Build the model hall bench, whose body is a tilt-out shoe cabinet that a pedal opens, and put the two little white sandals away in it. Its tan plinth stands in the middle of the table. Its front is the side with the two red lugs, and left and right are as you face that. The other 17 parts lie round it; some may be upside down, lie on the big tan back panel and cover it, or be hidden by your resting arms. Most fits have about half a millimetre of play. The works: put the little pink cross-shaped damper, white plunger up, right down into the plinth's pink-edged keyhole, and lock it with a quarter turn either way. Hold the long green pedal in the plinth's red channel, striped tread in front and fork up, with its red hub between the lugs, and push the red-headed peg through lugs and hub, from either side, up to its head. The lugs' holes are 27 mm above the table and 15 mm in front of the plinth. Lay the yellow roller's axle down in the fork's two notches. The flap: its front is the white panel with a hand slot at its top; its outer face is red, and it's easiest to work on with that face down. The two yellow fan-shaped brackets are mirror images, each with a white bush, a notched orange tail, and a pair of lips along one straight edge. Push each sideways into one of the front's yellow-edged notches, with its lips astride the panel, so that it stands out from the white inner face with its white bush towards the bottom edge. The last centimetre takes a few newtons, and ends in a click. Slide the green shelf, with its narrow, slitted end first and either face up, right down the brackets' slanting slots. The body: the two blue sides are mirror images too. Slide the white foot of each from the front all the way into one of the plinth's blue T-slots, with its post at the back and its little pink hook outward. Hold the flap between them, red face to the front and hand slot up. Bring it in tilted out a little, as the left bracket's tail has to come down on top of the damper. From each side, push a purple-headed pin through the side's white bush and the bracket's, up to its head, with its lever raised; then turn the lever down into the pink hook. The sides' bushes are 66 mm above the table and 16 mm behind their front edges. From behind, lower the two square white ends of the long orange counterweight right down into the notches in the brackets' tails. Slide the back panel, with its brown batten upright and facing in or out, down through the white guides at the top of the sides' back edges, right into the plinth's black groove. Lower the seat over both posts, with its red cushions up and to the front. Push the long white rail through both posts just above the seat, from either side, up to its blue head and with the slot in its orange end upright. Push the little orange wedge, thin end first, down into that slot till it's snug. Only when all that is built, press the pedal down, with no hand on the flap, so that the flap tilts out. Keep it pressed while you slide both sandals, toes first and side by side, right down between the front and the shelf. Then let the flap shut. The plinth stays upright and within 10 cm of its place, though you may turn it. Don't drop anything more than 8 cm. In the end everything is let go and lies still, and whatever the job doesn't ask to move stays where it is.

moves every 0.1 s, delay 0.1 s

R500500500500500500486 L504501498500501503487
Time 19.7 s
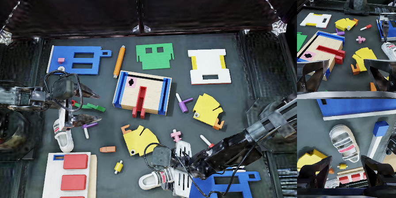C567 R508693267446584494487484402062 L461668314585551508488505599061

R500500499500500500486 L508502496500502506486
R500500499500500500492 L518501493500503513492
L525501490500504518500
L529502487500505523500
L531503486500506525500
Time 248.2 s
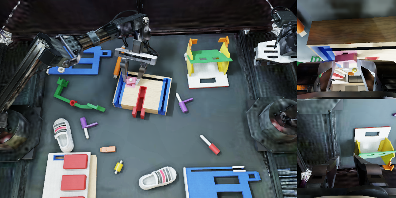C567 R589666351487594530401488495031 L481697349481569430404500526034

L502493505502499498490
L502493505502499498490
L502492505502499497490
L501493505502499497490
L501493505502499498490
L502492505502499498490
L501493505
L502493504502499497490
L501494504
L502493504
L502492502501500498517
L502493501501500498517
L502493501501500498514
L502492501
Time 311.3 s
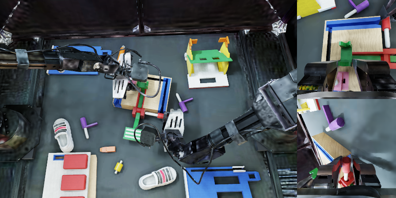C567 R513704319477562575487575435016 L490692344554584507516482597019

L497502495
L498502495
L497503495
L498501495
L498501495
L497503494
L498501495
L498501495
L498502495
L497502495
L498502495
L498501495
L498501496
L498502495
L498501494
L497502495
L497501496
L498502496
L497502495
L498501495
L498501495
R501503500500500499490 L498501495
R502507500500500497490 L498501495
R501506500 L498502495
R500504500 L498502495
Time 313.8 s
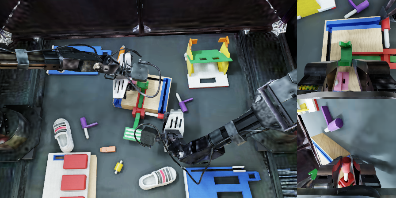C567 R513705319478562575488574434016 L490692344554584507515482597019

R499502500 L498501495
R498500500500500501490 L498501495
R497497500 L498501495
R498498500 L497502495
R498498499 L498501495
R499499500 L497502495
R498498500 L498502495
R499498500 L498501495
R499498500 L497502494
L498501495
L498501495
R498498500 L498502495
R498498500 L497501496
L498502495
R498499499 L497502495
R498498500 L497502495
R498498500 L497502495
R498498499 L498501495
L497502495
L497502495
R499499500 L498501495
L497503495
R499498499 L498502495
L497502495
L498502495
L498501495
L498501495
L498501496
R498501500 L496501492
R497503500 L495500491500499500490
R495503500 L494501490
R494503500500499499490 L496500490501500499490
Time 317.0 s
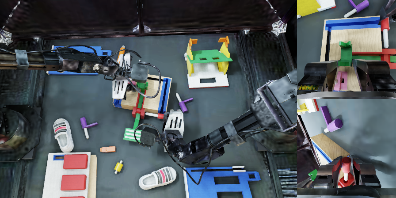C567 R513705319478562575487575434016 L490692343554584508514482597019

R494504501 L497500494
R494505502 L498501497
R495505502 L498501497
R496505502 L498500496
R498502501500499500490 L498500497
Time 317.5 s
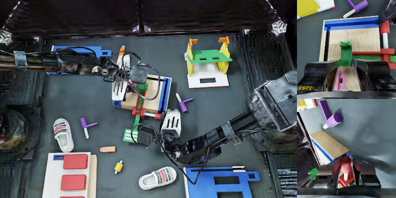C567 R511705319478562575487574434016 L490692343554583508514481597019

R499501501 L498501496
L498500497
L498501497
L498500497
L498501498
L498501496
L498501497
L498500497
L498500497
L498500497
L498500498
L498500497
L498501497
L498500497
L498500497
L498501497
L499500497
L498501498
L498501497
L498501497
L499500497
L498501497
L499501497
L499501497
L499501497
L498502498
R500502501 L498501497
R499503501501501499490 L499501498
R498503501 L499501498
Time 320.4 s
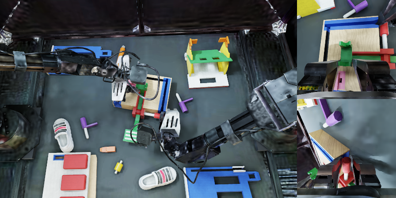C567 R510705319477562575488574434016 L490692343555583509514481597019

R495502500
R492501500 L499501498
R492501501 L499501498
R492501501
R492501501
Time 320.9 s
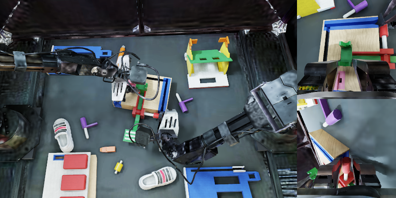C567 R509705319479561576487575436016 L490692342555583508514481597019

R492499500 L498501499
R492497501499498501490 L499501498
R492497500 L499501498
R492496500
R492497500
R492496499
R492497500
R492496500 L499502499
R492496500
R492496500
R492495500 L498500497
R492495498499498502490 L498499496502500500490
